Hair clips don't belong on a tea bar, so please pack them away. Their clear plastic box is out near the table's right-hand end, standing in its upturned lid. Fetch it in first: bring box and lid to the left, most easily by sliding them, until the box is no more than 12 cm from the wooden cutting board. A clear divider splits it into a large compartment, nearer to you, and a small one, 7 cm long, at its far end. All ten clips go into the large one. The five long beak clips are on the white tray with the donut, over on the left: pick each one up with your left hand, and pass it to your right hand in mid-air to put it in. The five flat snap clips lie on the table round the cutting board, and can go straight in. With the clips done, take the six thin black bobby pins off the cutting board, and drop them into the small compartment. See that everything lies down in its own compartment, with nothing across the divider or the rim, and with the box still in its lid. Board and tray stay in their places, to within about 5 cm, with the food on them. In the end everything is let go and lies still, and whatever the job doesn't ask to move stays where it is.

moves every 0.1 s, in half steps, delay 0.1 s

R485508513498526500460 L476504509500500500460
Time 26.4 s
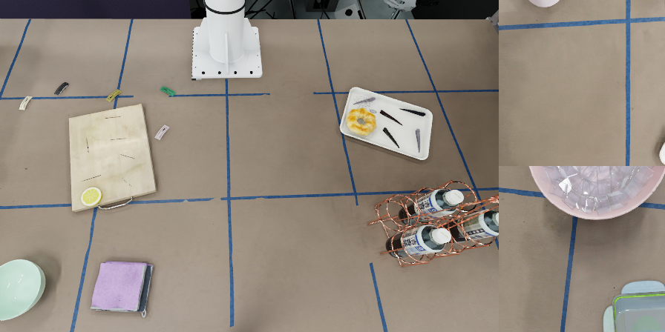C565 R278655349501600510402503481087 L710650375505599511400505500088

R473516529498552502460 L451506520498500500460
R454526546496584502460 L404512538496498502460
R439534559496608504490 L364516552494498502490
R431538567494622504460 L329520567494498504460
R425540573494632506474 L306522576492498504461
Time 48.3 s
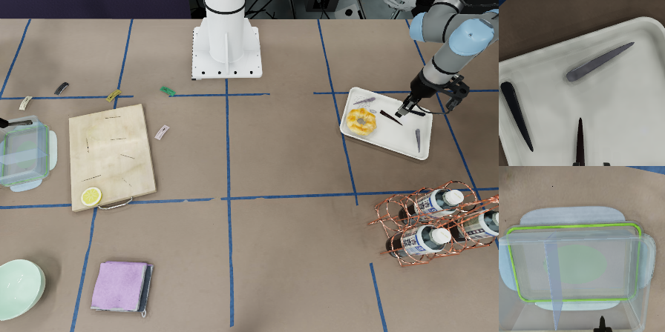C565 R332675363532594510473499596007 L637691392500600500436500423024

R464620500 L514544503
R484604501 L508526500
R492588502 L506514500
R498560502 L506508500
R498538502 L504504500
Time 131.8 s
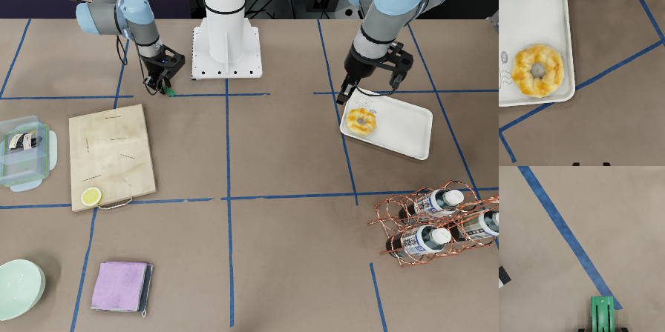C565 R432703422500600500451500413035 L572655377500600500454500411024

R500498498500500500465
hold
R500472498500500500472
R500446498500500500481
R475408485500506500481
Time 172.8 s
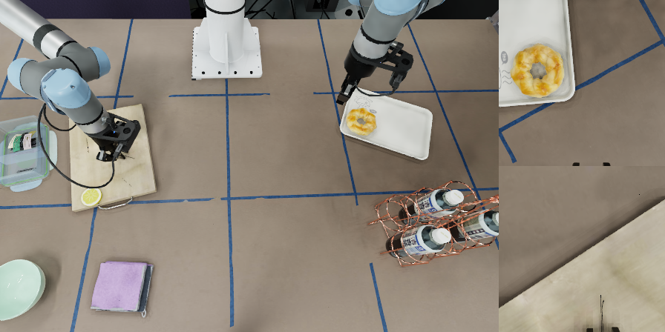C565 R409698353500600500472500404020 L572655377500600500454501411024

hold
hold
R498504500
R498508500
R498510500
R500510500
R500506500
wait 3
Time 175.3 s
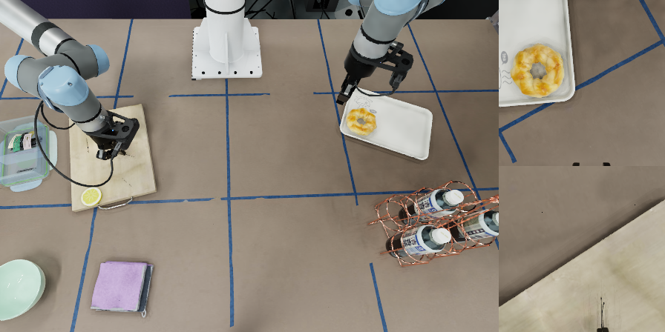C565 R408694352500600500473500404001 L572655377500600500454501411024

R323416468500462500500
R295432463500456500500
R277442462500454500500
R270450460500452500500
R266458460500450500500
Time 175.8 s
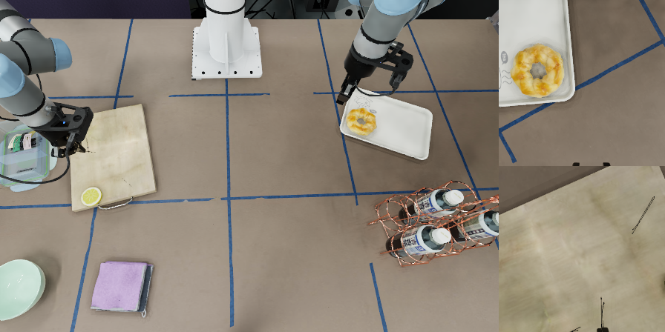C565 R382682347500600500492500400001 L572655377500600500454501411024

R264466460500450500500
R262476459500450500500
R287506465500456500500
R311534470500460500500
R365570478500472500500
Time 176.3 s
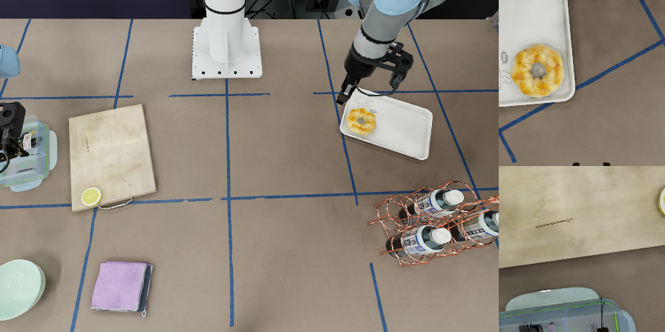C565 R348678341500600500518500402001 L572655377500600500454501411024

R409598486500482500500
R446600494500490500500
R472594497
R488568499
R494544500
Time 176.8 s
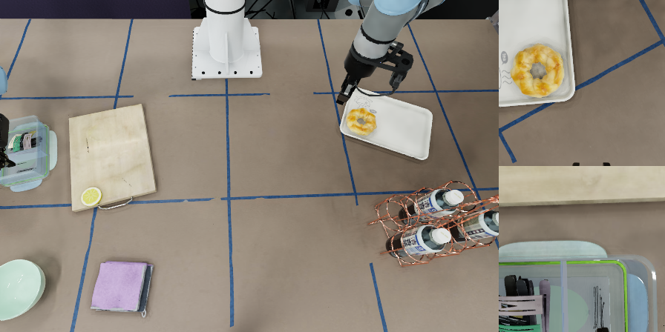C565 R334691339500600500528500404001 L572655377500600500454501411024

R498524500
R498512500
R500504500
hold
hold
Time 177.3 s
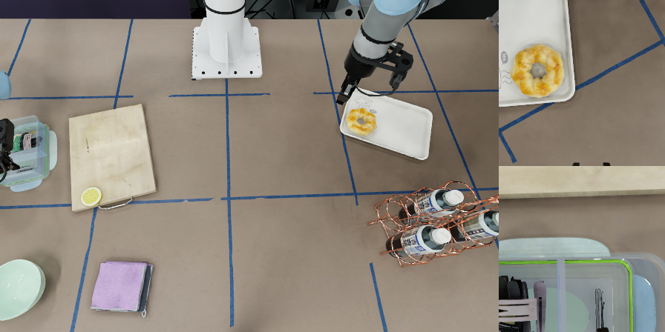C565 R334695339500600500528500404001 L572655377500600500454501411024

hold
R500500500500500500514
R500500500500500500512
R500474500500500500512
R500450500500500500512
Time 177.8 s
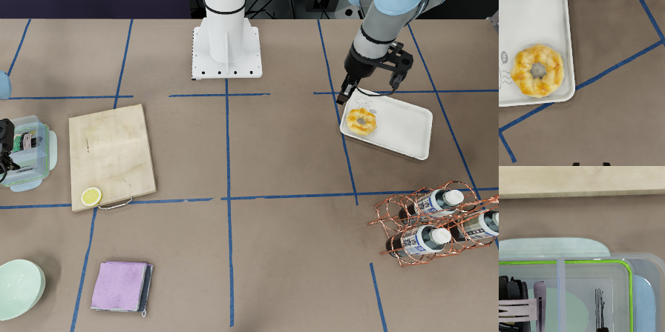C565 R334695339500600500528500404003 L572655377500600500454501411024

R508412504500500500514
R516382511500502500506
R539390524500534500508
R560408537500566500508
R586440550500596500505
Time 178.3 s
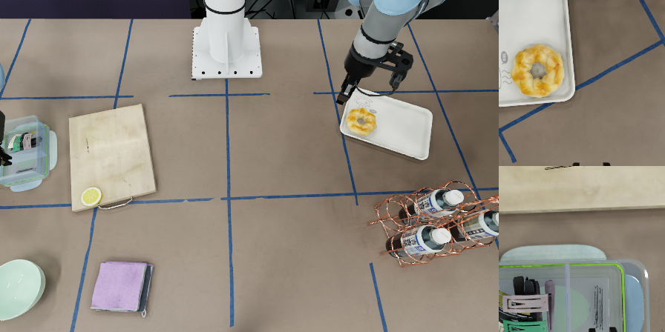C565 R336683340500600500524500403018 L572655377500600500454501411024

R605466561498616500500
R617490567500626500500
R623504571500630500500
R629520574500630500500
R633534578500630500500
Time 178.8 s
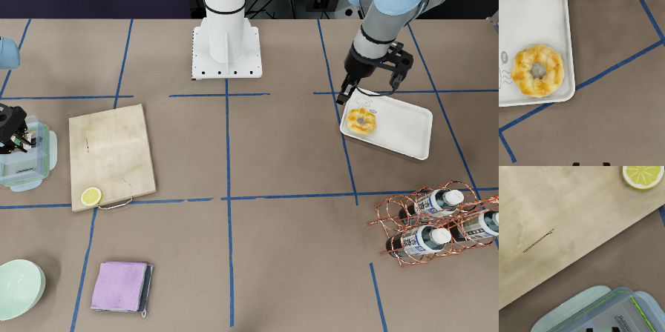C565 R352678349500600500467500406020 L572655377500600500454501411024

R635550578498630500500
R633564576498632500500
R615580565498612500500
R598592554500594498500
R568588539500564498500
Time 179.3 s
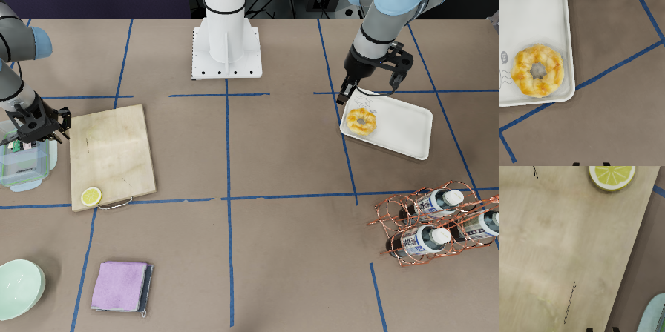C565 R371686359500600500416500446020 L572655377500600500454501411024

R541582526500540498500
R523558515500520500500
R512538507500510500500
R506520502
R502510502
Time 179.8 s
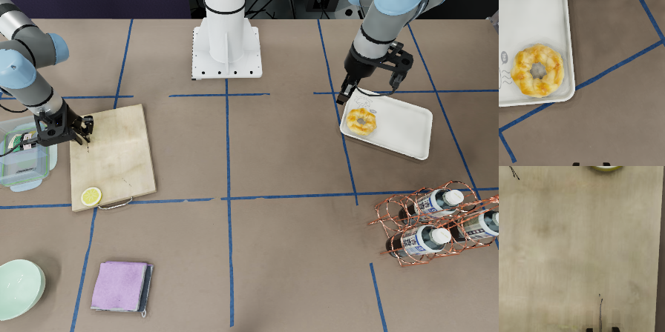C565 R378697363500600500406500466020 L572655377500600500454501411024

R500506500
hold
hold
hold
hold
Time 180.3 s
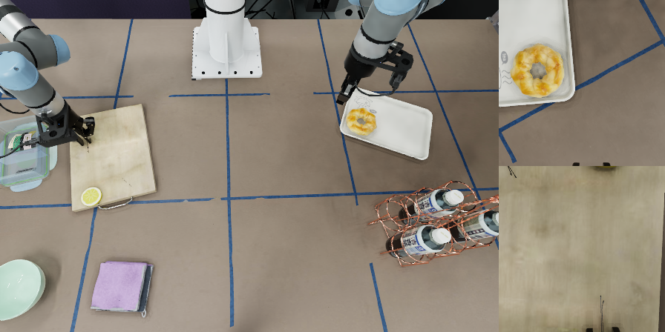C565 R378698363500600500406500466020 L572655377500600500454501411024

hold
R504474496
R508450494
R546444460500480500500
R581446426500462500500
R619460391500444500500
R646470366500432500500
R657482355500428500500
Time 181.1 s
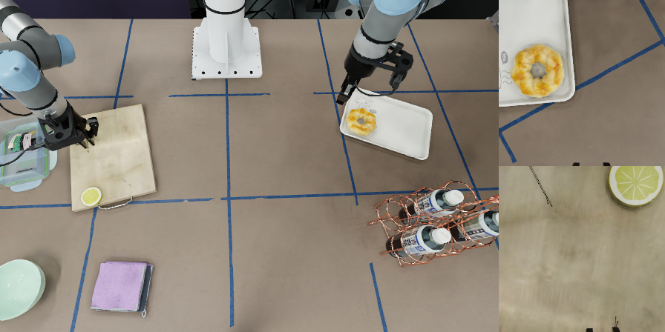C565 R386691356500600500411500454020 L572655377500600500454501411024

R661486351500426500500
R642508368500436500500
R621528387500444500500
R584544420500462500500
R552554448500476500500
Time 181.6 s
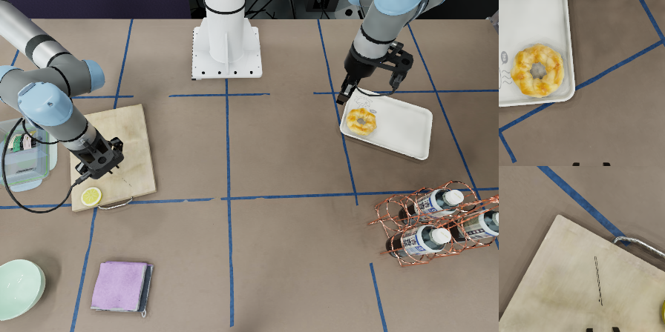C565 R408692336500600500432500426020 L572655377500600500454501411024

R529542471500488500500
R515532487500494500500
R508518494
R504510498
R502504500
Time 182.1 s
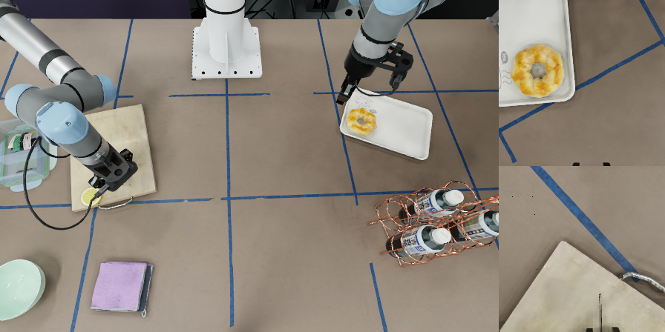C565 R413697331500600500438500421020 L572655377500600500454501411024

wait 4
R500504500
R500506500
R500508500
R500508500
R500506500
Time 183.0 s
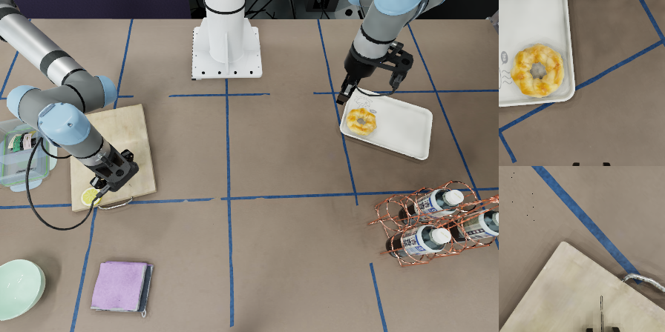C565 R413698331500600500439500421020 L572655377500600500454501411024

R500504500
hold
hold
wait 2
R500500498500500500480
R500500498500500500480
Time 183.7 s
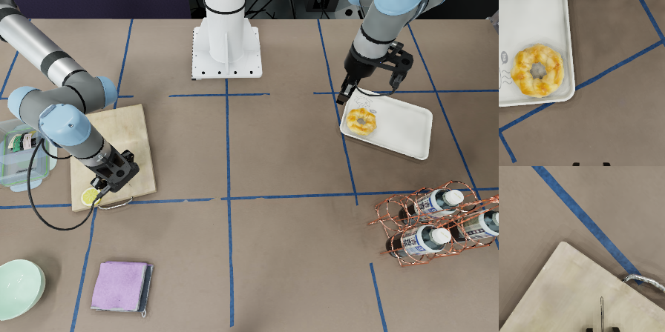C565 R413699331500600500438500421020 L572655377500600500454501411024

R500500498500500500480
hold
R500500500500500500486
hold
hold
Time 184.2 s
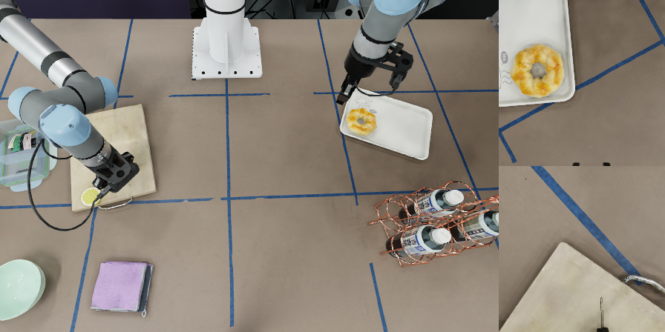C565 R414699331500600500438500421001 L572655377500600500454501411024

hold
R498472500
R494444500
R452414506500484500499
R408394508500470500499
R355402516500452500499
R313416520500438500499
R285432525500428500499
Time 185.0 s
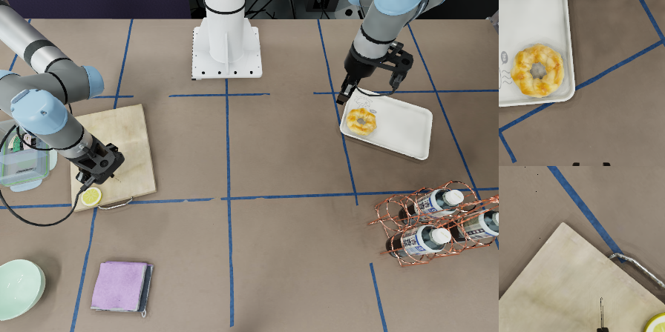C565 R405688332500600500448500415001 L572655377500600500454501411024

R269442528500422500499
R260452529500420500499
R256460529500418500499
R254468529500418500499
R254476529500418500499
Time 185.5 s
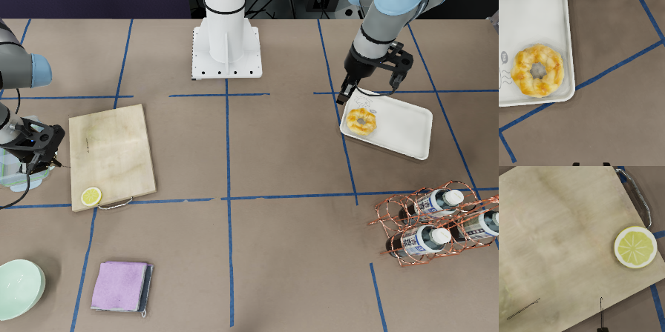C565 R370679335500600500485500401001 L572655377500600500454501411024

R277504526500424500499
R301530525500432500499
R353570520500450500499
R399600514500468500499
R442604509500482500499
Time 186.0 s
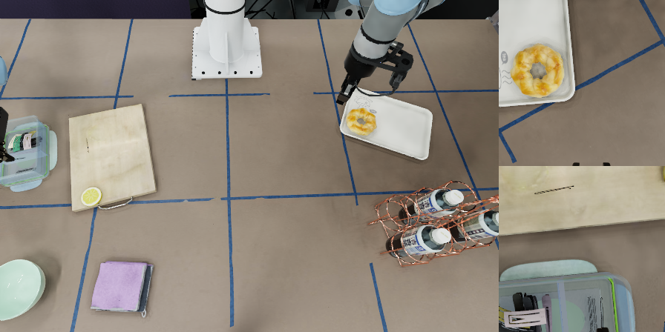C565 R339681339500600500522500403001 L572655377500600500454501411024

R468598507500492500499
R484572505
R494546502
R498526502
R498512502
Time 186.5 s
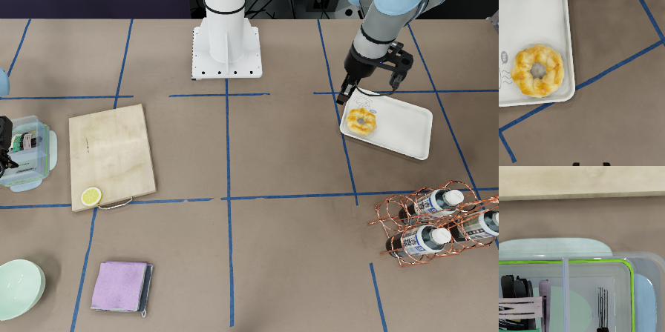C565 R333694340500600500528500404001 L572655377500600500454501411024

R500506502
hold
hold
hold
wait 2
R500500500500500500514
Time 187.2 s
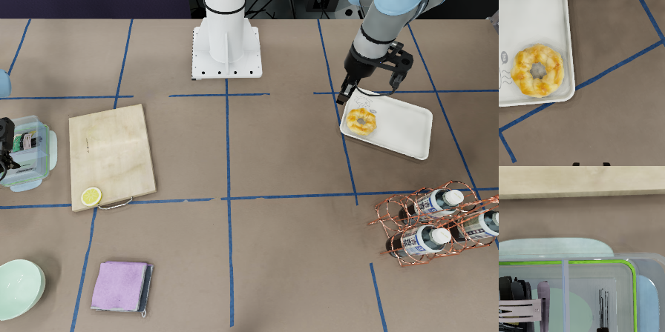C565 R333695340500600500528500404001 L572655377500600500454501411024

R500500500500500500511
R500474500500500500511
R500450500500500500511
R508412504500500500514
R516382507500500500506
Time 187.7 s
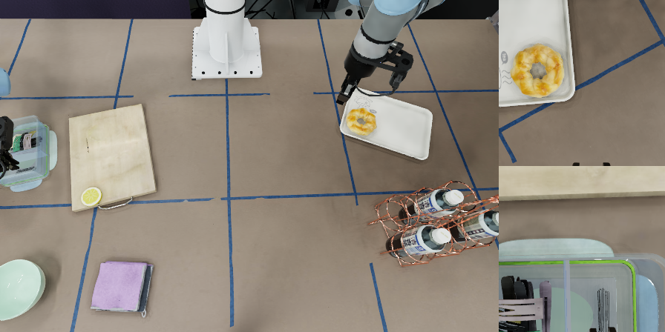C565 R334693340500600500528500404013 L572655377500600500454501411024

R541390520500532500508
R563408533500564500508
R588440548498596500505
R608466559498616500500
R619490565498626500500
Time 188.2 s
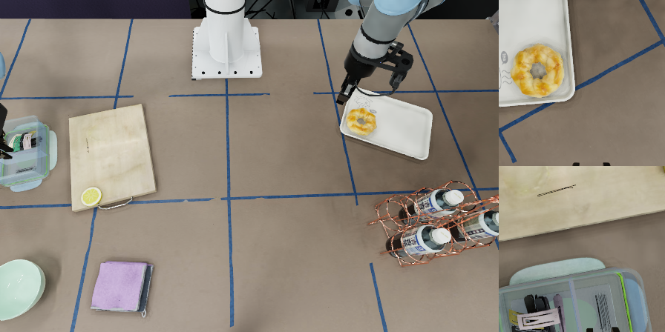C565 R340679343500600500506500400020 L572655377500600500454501411024

R625504568500630498500
R631520570500632498500
R635532572500630498500
R637548572500630500500
R637562572500632500500
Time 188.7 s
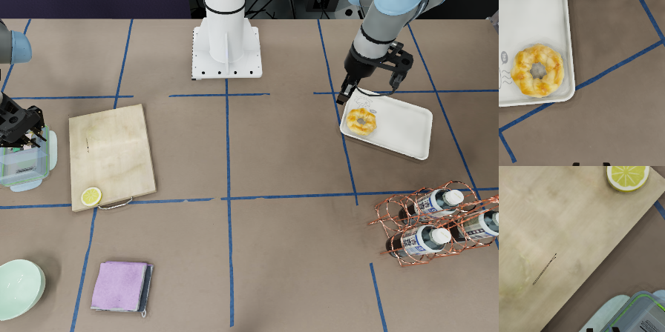C565 R359680354500600500442500418020 L572655377500600500454501411024

R617578561500612500500
R600590552498592500500
R569588535498562500500
R543582524500538500500
R525560513500520500500
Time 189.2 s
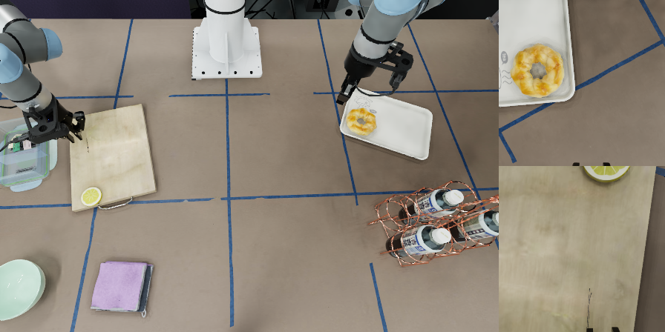C565 R375691362500600500408500460020 L572655377500600500454501411024

R514538507500510500500
R508520502
R504510500
R502504500
hold
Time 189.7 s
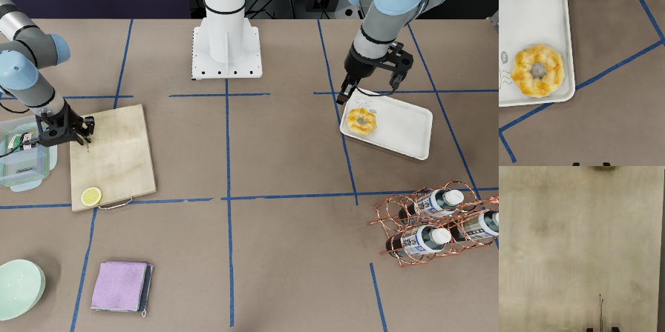C565 R378697364500600500406500466020 L572655377500600500454501411024

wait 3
R500474500
R498448502
R491400522
R482360541
R475332561
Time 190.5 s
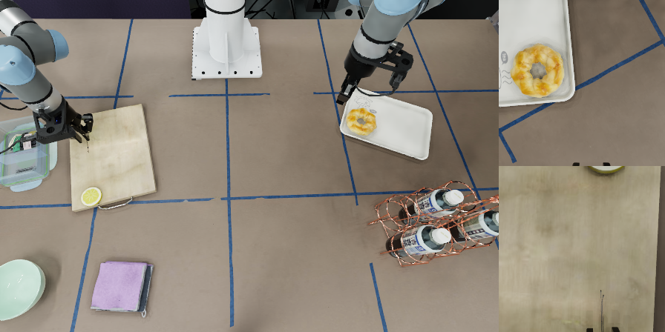C565 R378692364500600500406500466020 L572655377500600500454501411024

R471314577
R470322579
R471334575
R475364563
R480390551
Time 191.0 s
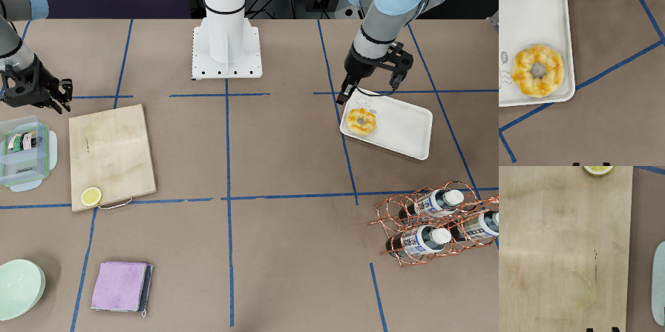C565 R374667375500600500406500466020 L572655377500600500454501411024

R486426535
R491454522
R493474512
R496486506
R496492502
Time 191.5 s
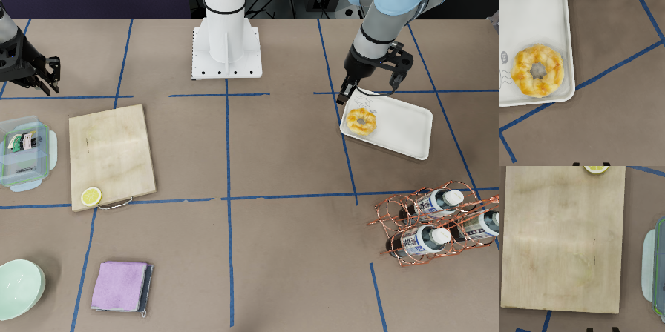C565 R372656380500600500406500466020 L572655377500600500454501411024

R498496500
hold
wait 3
R505526488
R509550476
R518596455
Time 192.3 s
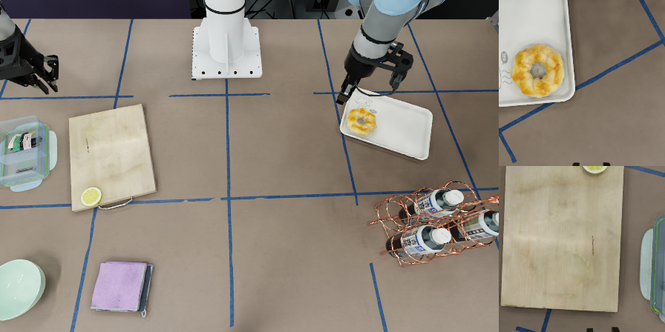C565 R372656379500600500406500466020 L572655377500600500454501411024

R525634437
R529664423
R532682415
R527678425
R525668439
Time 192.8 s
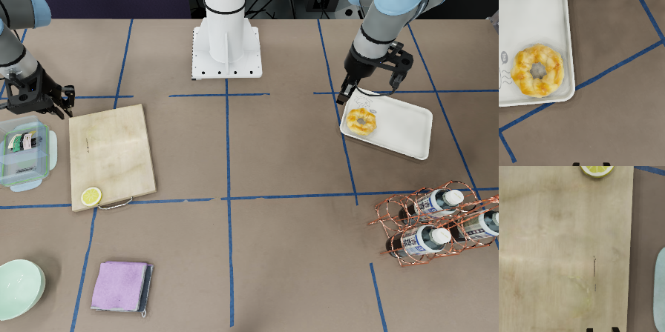C565 R375675370500600500406500466020 L572655377500600500454501411024

R518640461
R511614476
R507576488
R504548496
R502526498
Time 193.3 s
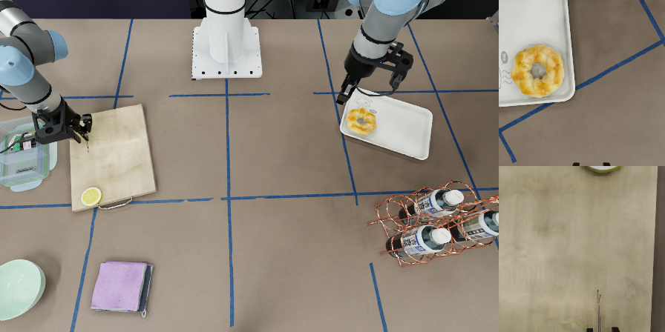C565 R377695364500600500406500466020 L572655377500600500454501411024

R502514500
R502506500
R502504502
hold
hold
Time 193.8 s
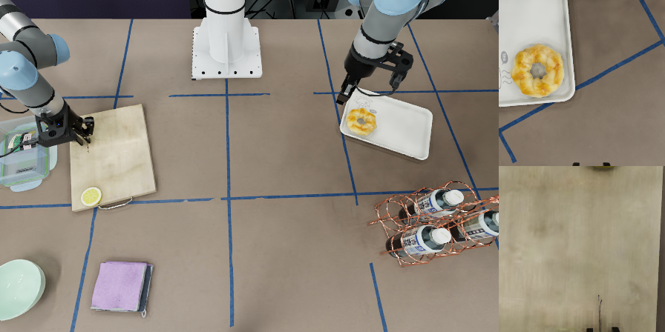C565 R377698364500600500406500466020 L572655377500600500454501411024

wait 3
R500502502
R498506502
R498508502
R498508502
R498508502
R498504502
hold
hold
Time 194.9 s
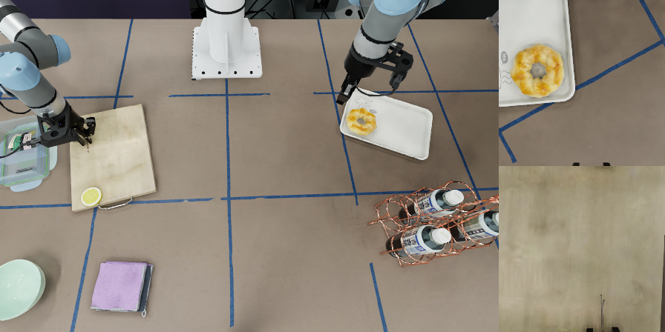C565 R378699364500600500406500466020 L572655377500600500454501411024

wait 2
R498500500500502500480
R498500500500502498480
R500500498500502498480
hold
R500500498500500500487
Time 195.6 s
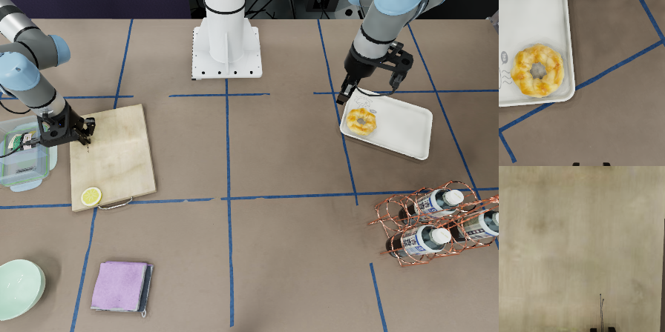C565 R377699364500600500406500467007 L572655377500600500454501411024

hold
hold
hold
hold
hold
hold
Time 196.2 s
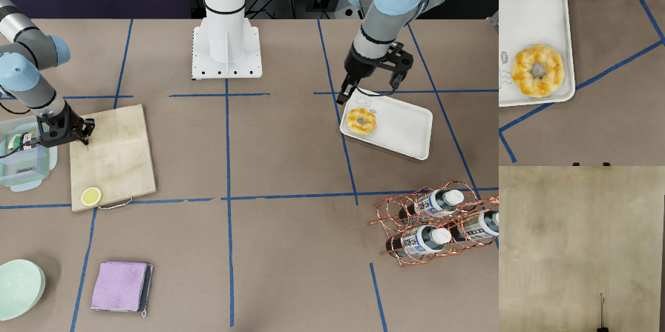C565 R377699364500600500406500467001 L572655377500600500454501411024

R500472500
R498446498
R480416489500482500500
R461398478500464500500
R430398461500430500500
R404406446500404500500
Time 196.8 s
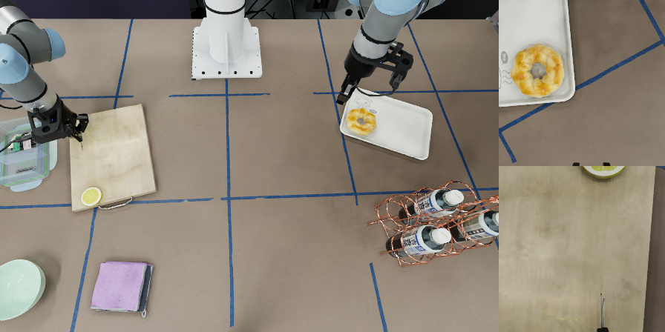C565 R375690362500600500408500461001 L572655377500600500454501411024

R385424435500386500500
R373438428500376500500
R367456426502368500500
R365468424502366500500
R363480424502362500500
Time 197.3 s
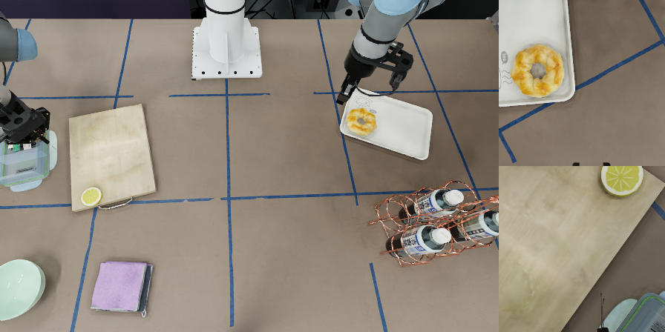C565 R359679352500600500445499417001 L572655377500600500454501411024

R365488422502360500500
R375514428500370498500
R385538435500382498500
R414574450500414498500
R441602467500444500500
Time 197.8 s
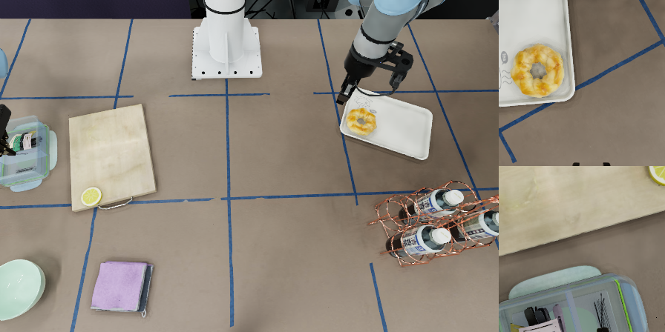C565 R340679341500600500509500400001 L572655377500600500454501411024

R467604481500468500500
R482598491500484500500
R492570498500492500500
R498546502
R500526502
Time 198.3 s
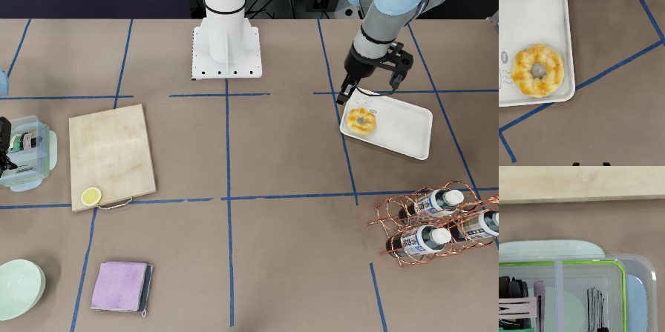C565 R334693338500600500527500404001 L572655377500600500454501411024

R500514502
R500508502
R500504502
R502504502
hold
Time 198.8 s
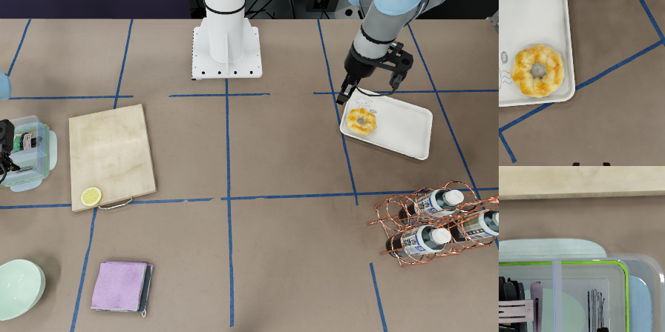C565 R334695338500600500528500404001 L572655377500600500454501411024

hold
hold
hold
hold
R500498500500500500514
R500498500500500500512
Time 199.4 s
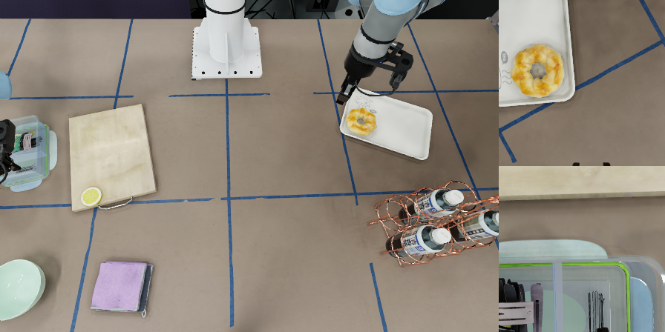C565 R334695338500600500528500404001 L572655377500600500454501411024

R500472500500500500512
R500446500500500500512
R494398502500500500506
R488356503
R451340522500522500540
